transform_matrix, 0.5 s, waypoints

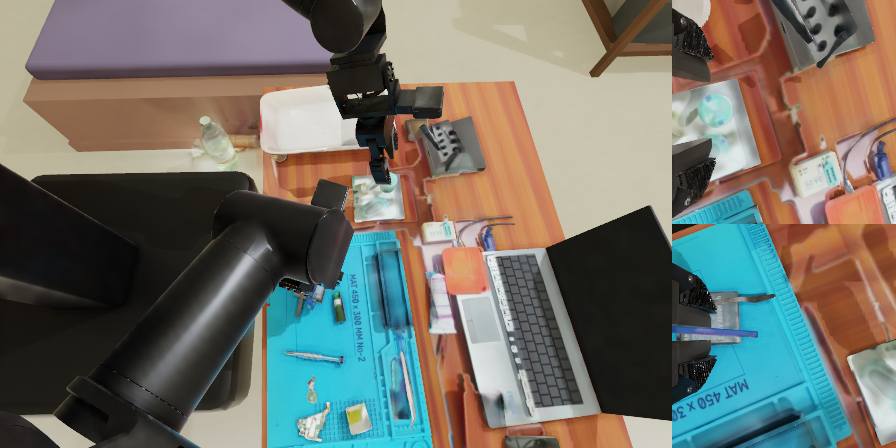R 309 -34 60, 5 14 -99, 94 -34 0, 12. L 466 197 90, 33 -9 -94, -25 -97 0, 52. Camera 335 -202 714, 1 39 -92, 100 -3 0
right matrix: 0.337 0.940 0.054 0.309 0.929 -0.341 0.144 -0.034 0.154 0.002 -0.988 0.060; gripper: 0.012
left matrix: 0.909 -0.253 0.332 0.466 -0.237 -0.968 -0.089 0.197 0.344 0.002 -0.939 0.090; gripper: 0.052

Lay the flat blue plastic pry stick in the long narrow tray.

right matrix: -0.006 0.975 0.222 0.413 0.985 -0.032 0.167 -0.065 0.170 0.220 -0.961 0.063; gripper: 0.005
left matrix: 0.909 -0.253 0.332 0.466 -0.236 -0.968 -0.089 0.197 0.344 0.002 -0.939 0.090; gripper: 0.054
